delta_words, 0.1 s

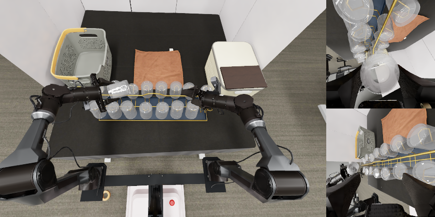R 146 581 314, -74 53 42, 57 82 -2, 97. L -194 572 328, 69 57 44, -32 -30 90, 65. Camera 850, 4 92 40, 100 -4 0

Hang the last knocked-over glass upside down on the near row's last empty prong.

R left 6 up 8 away 3 tipnear 5 cw 3 tipleft 5 open 1 L right 40 up 19 away 4 tipaway 3 cw 5 tipleft 1 close 11
